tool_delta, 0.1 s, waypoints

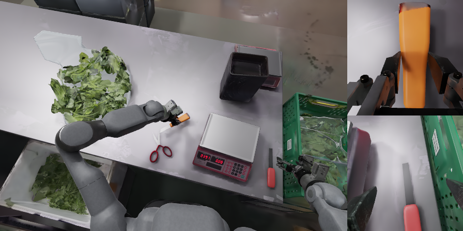R 553 916 204, 14 79 60, 97 0 -23, 88. L 32 1027 466, 43 87 25, 51 0 -86, 34. Camera 1076, 0 90 44, 100 0 0

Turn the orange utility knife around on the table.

R500500500501500500501 L505493495496501509466
